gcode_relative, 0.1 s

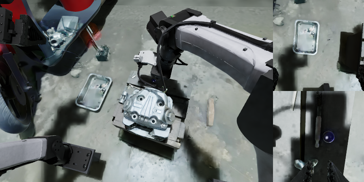R 351 15 378, 1 21 -98, 100 -9 -1, 19. L 271 359 620, 47 0 -88, 0 -100 0, 94. Camera 56 -19 849, 41 20 -89, 21 -97 -12

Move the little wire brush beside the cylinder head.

T1 G91 G1 X-0.2 Y4.6 Z-0.5 A-0.2 B0.0 C0.0 S18.9
